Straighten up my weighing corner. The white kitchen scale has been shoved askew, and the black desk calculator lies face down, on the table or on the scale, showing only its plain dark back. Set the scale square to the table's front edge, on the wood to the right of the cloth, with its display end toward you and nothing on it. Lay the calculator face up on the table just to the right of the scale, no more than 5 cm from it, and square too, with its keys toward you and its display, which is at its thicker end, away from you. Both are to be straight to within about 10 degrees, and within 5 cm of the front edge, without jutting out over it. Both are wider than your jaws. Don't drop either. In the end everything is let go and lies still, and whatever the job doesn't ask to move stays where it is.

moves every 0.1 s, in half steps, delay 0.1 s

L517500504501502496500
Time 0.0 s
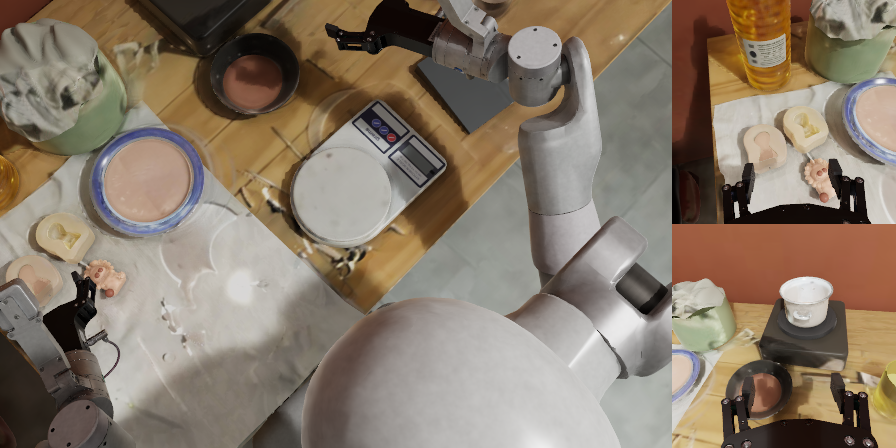C576 R497710377418529548551504586071e575734282 L400736286454555570583500555071e465731176

L532502509500506493500
R499504497499496497500 L554502516500510488491
R498508496498494496500 L569504519498512484491
R499512497498494496500 L567502518498512484493e501502506
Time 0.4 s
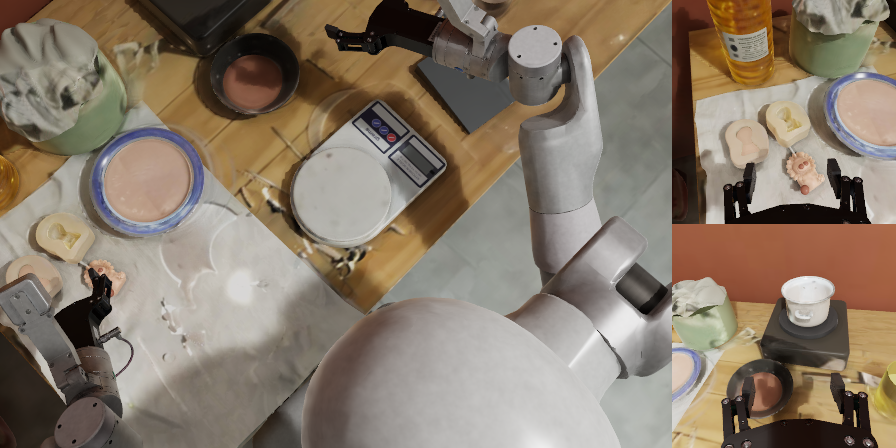C576 R497711377417530547550503586071e575734282 L408737288461558571586495551066e466731177

R496518495495488492490 L566500519500512486491e496502507
R495524492496484488490 L565498518496512488492
R497524493496484488493 L571496523497512486494
R498514496497490493500 L539492514499508494500
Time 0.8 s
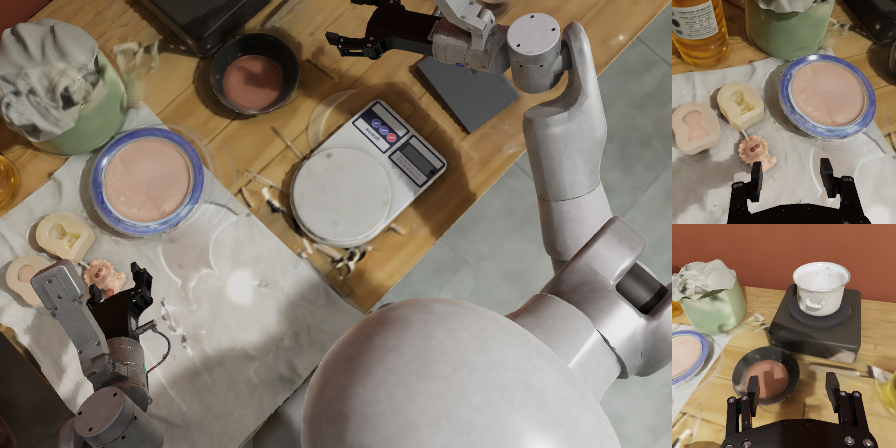C576 R496715375415536539543503590062e580732287 L422738291474564572588485544055e465731179

R498518496497488491493 L541496515497508493492
R497524491496482488493 L557498518495508490493e467492507
R498528492497480486495 L567496522495512490495
R498516496499488490500 L539494514499508494500
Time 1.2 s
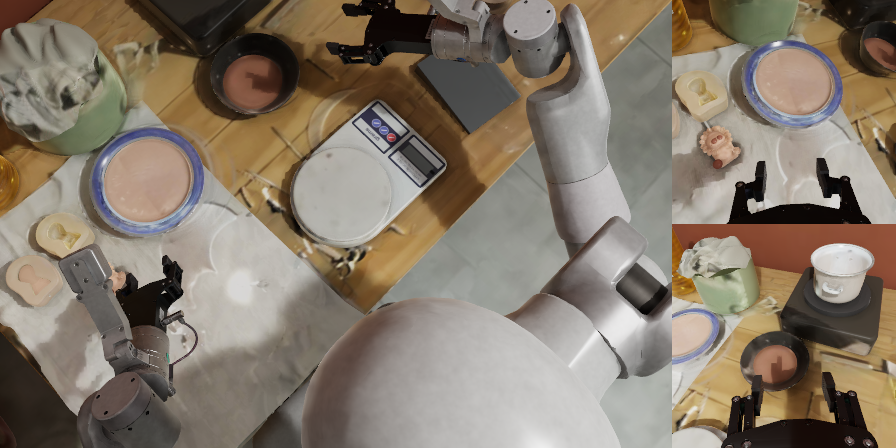C576 R496719373414543528533503594055e584729292 L434739294484568572590480540048e461730180

R498516496499488490492 L542494516497506493492
R495522492498484489492 L559498519495508490492e482500524
R497528493498482484495e540464545 L572494525496512488494e482500531
R498516496499488490500e537468534 L539498514496508495500
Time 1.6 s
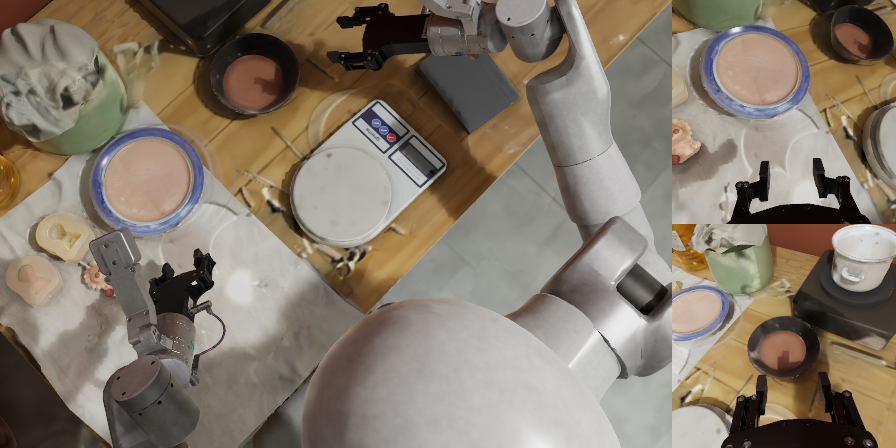C576 R495723372415550518523503597048e589725298 L445739297493571570590474535041e458731183

R501520498500488488492 L541498515496506495492
R498526492499484487492 L557500518494508491493e478496531
R497528491500480486495 L573498524493510488495e463490535
R498516496501488491500e524466533 L536500514495506497500
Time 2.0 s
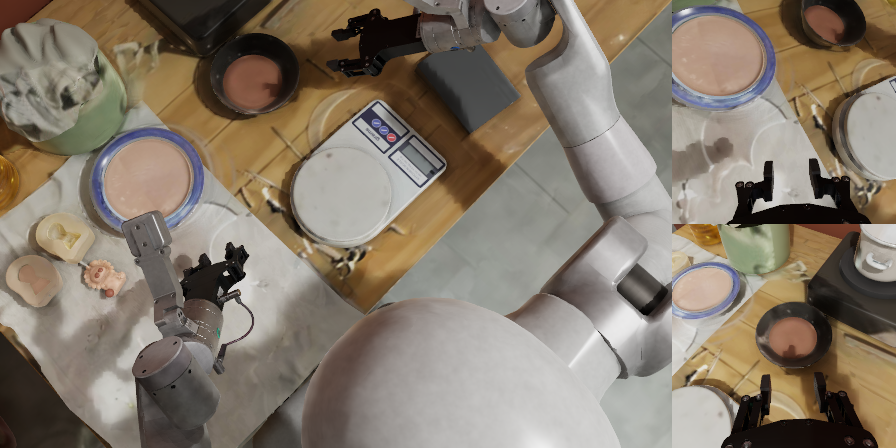C576 R494728370418557509512502599040e594720305 L457739300502574567590470531034e456731189

R498516499502488489493e525462535 L539500514496504495493
R502526494501482484493 L557504516493504493493e473492530
R497528493501480484495 L573504519494506491495e467488536
R496526495503480485491 L564510516494504494493
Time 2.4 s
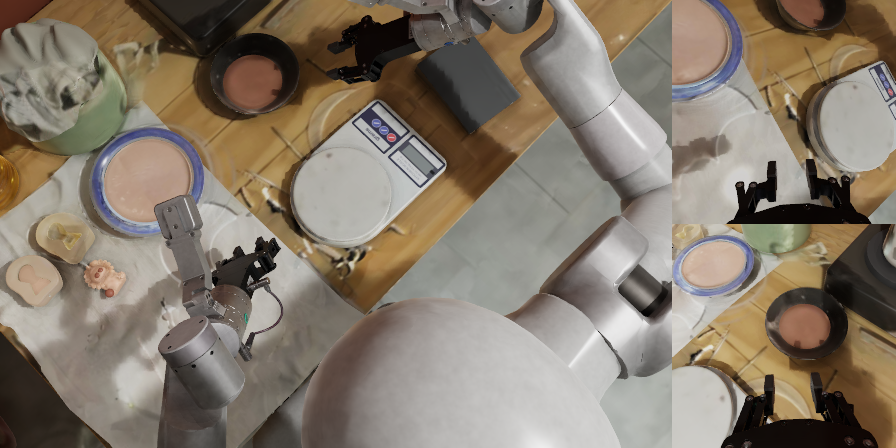C576 R494733368423564500501502600034e597713312 L468740302508577563589466530027e452730194

R497526493503480485492e511450545 L569512514494500494493
R498524496503482485495e510446547 L571512515494500491495e448472540
R501526498504480483492 L563512513493502496493e443466547
R496524495504480486492 L562514514493500496494
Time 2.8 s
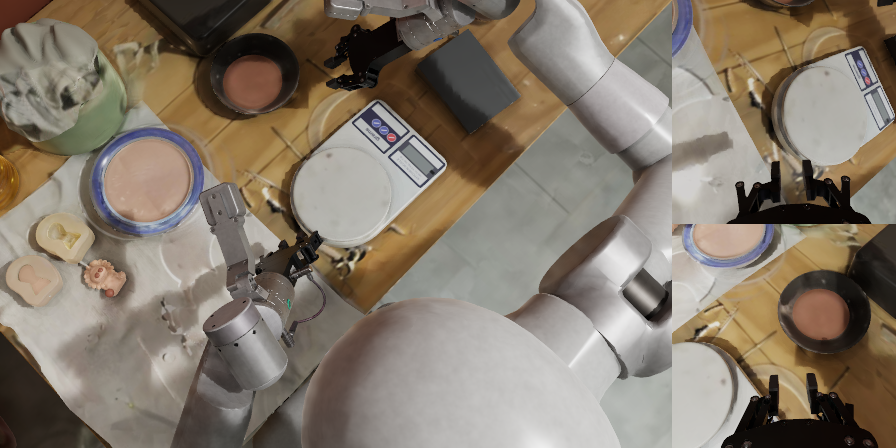C576 R493739366431571490487502599025e598705320 L482743305513579560587462532020e446726201

R495522497506480487495 L565512514495500497500
R496522495506480487492e488462537 L569512514494500494493e475474560
R495522497506480487492e488458537 L568512513493502496494e479470565
R500522500507482486495 L564512516495502497500
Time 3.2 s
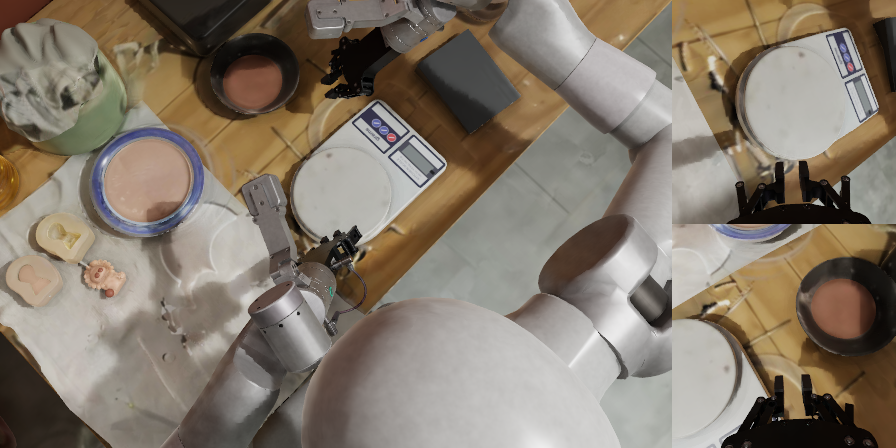C576 R492745363440578482472501596014e595700326 L496746307517581556584459535012e441722211

R496510502505490492500 L538506511
R494508498503490495500 L533506507497500498500e489478538
R496512495503488492500e489476521 L536508507495498497500e487472546
R493514496503488492500e489472521 L536504511
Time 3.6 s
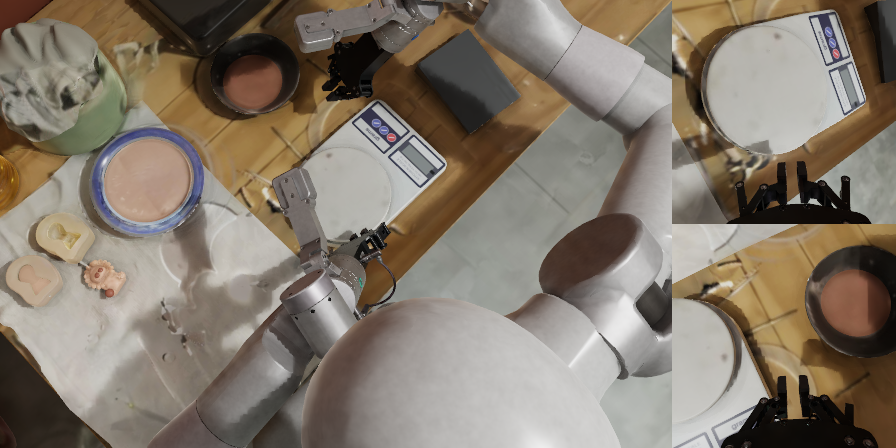C576 R492749363447582479464501593011e592697330 L506749308519583553583458536010e441720219

R498506506506490494500 L531504508498500499500
R498504503505492496500 L524504506e493478533
R498504499 L518504505e483468534
R497504498501496498494e498480511 L509500508499500502495
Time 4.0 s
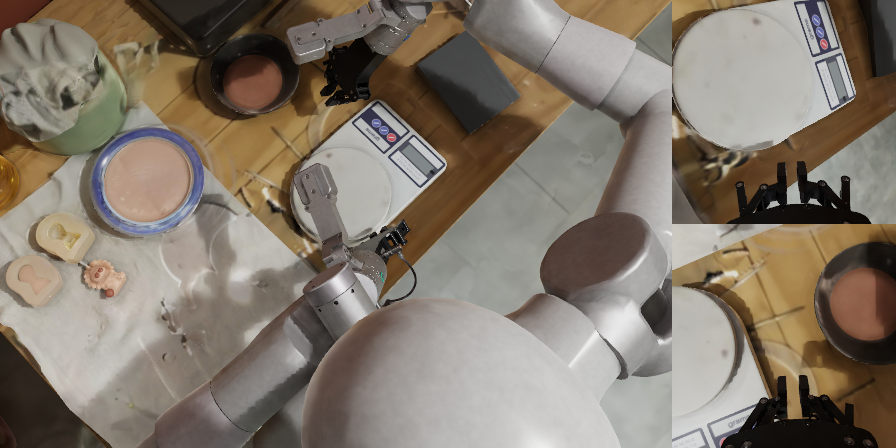C576 R492750362452585478458500591011e590693333 L512750309520583551582457537010e441717226

R498506499502496497494e498476513 L510500507
R501502506 L511500505e487472527
R498500503501496498500 L509502504e480462530
R500504500501496498505 L505500508501500503500
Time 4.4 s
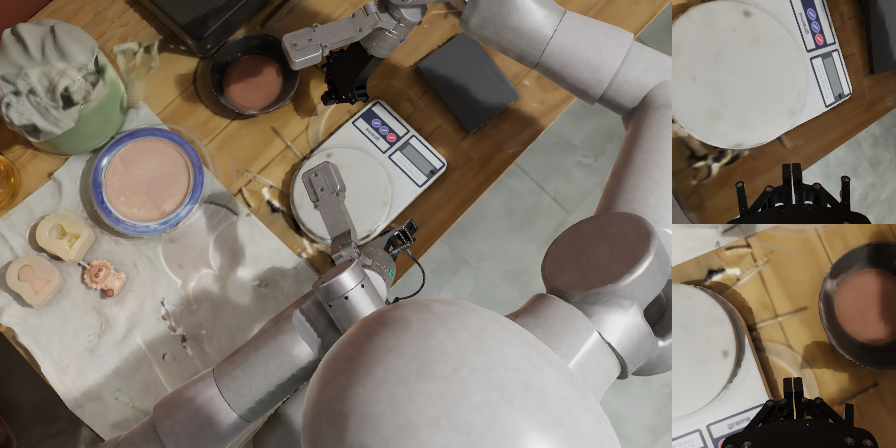C576 R491752362454586477455500590001e590690335 L515750310521584550582457538001e439713230

R497504501501496498505e496484509 L508500505
Re499482509 L507500504e492480516
R501496506 Le487478513
R499496504 L494498506
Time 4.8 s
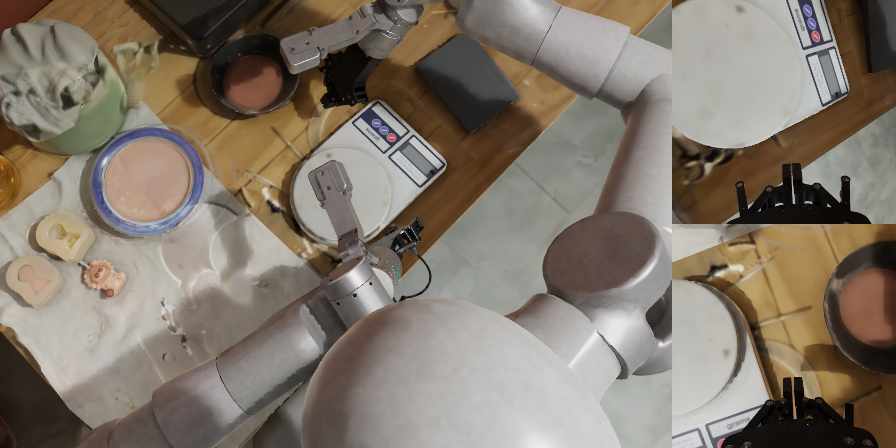C576 R491753362456587476453501589002e589689336 L517751310521584550582457538001e438709234

L495498504
L498498503
L498498503
hold
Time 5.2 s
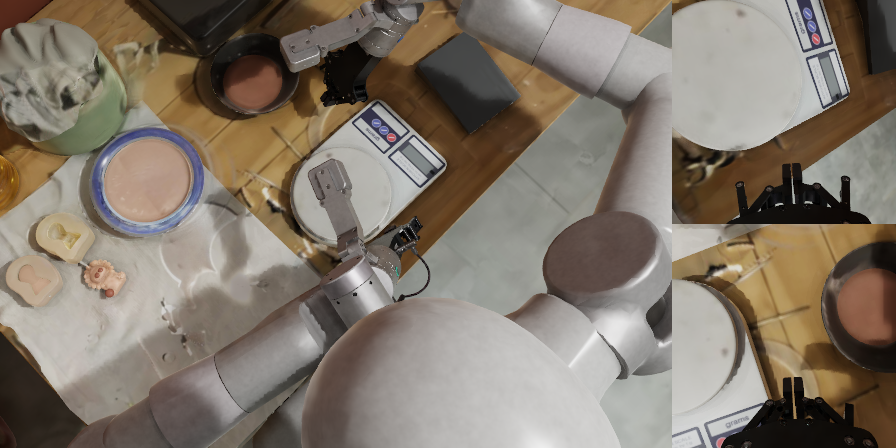C576 R491752362456587477454500589002e589689336 L516750310520584550582458538001e437708235

hold
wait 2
R503508499 L500508500
R504516501 L503518499
R510534499 L506538499500502500500e492488505
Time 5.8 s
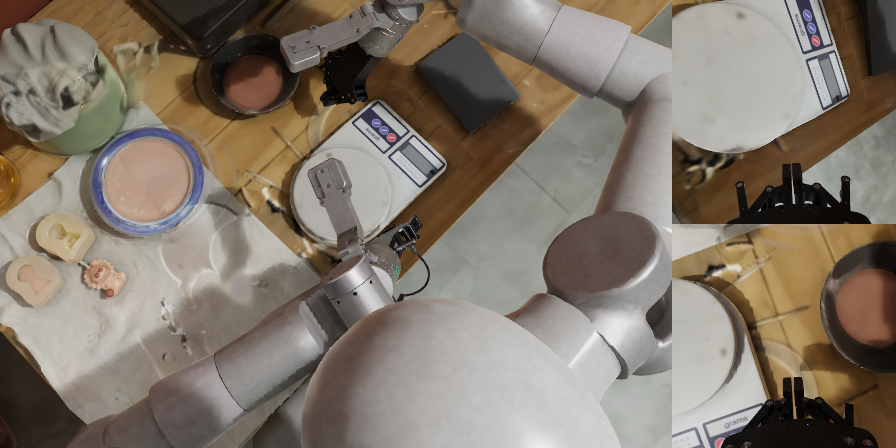C576 R491753362456587477453500589002e589689336 L516751311520584551582458538001e437708235

R514548500 L509554497500504500500e495490504
R517554499 L499556497
R519554500e506498499 L499554497498502503500
R527538503e511490498 L494542494
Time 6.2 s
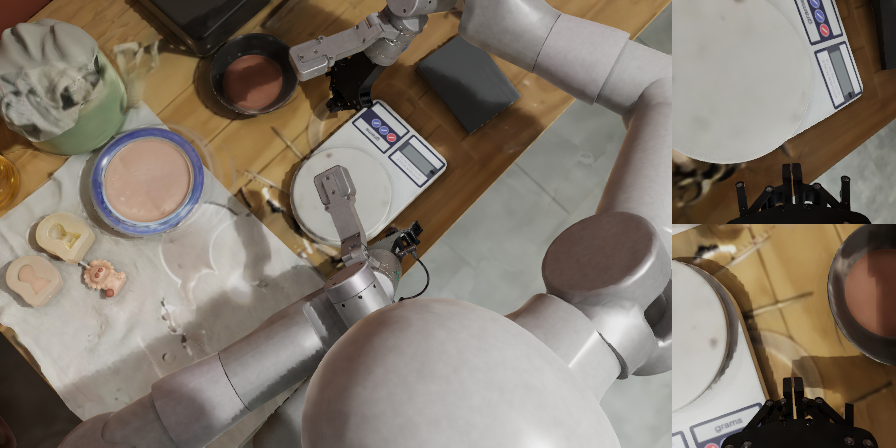C576 R493762362455586477453500588002e590690335 L517760311520583551584458535001e437707235

R537520510 L489530491
R539508514501506498500 L478516490499506502500
R541506510501510498500 L472510491499510504500e473478490
R543502507501514498500 L467502495503516507500e467468495
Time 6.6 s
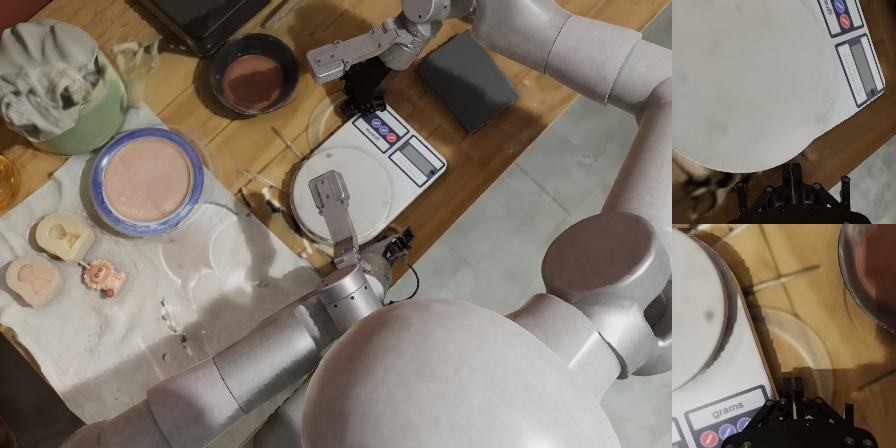C576 R499765364455586478455500589002e593688334 L514765310521584550585459533001e435706233

R547504505501520496500 L464498500507520512500
R551504502502522494500 L461500501505522515500
R554506497500522493500 L462498504505522515500
R555508493499522494500 L457498510506522513505
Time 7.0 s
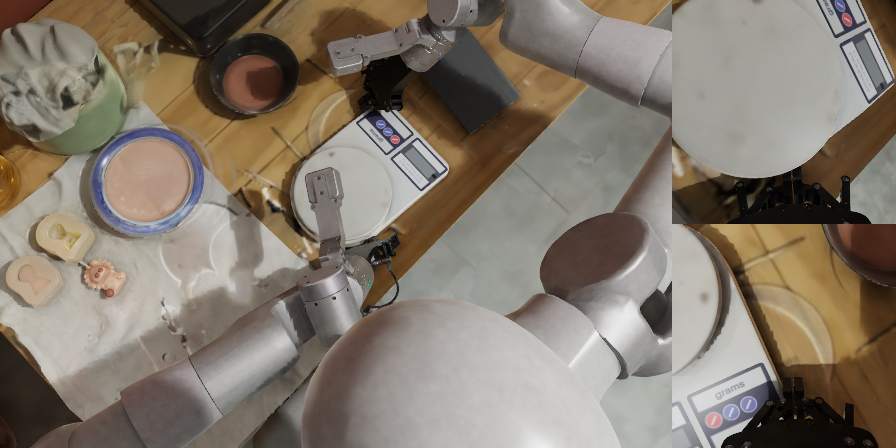C576 R507764366453587486468499595002e601682331 L508765310522584549592465518001e429700232

R555508488499522494500 L456500512506522513505
R556510484498522492500 L456500516506522516505
R555510478498522492500 L454500520506520516505
R552508475497522493500 L454498523506520516505
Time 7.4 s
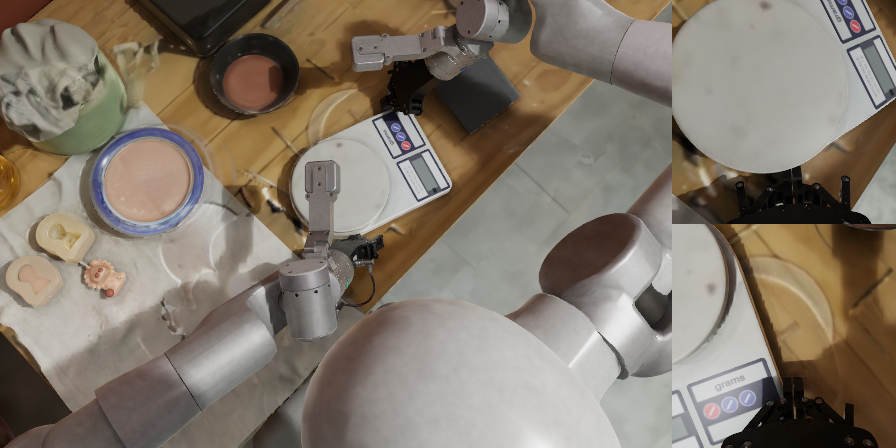C576 R515764366452588494485498599001e608673328 L502765311524585548596473500001e425694232

R553510470495522492500 L456498524506522516500
R550510468495524492500 L459498526506522513500
R549510465493526493500 L461498527506522513500e493482500
R548510460490530493500 L460500531507520514500e495484504
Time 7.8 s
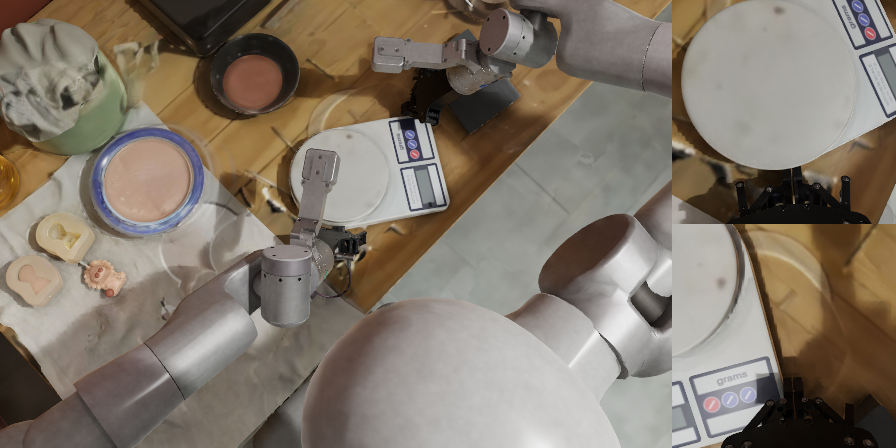C576 R523764363454589502504499600001e612662326 L496765315524585547597483482001e423688233

R543508459490532493500 L468498531506520513500
R540506454489532495505 L466498533507522514500
R536506452491534496505 L468498534507522514500
R531504453491534496505 L478498533506524513500
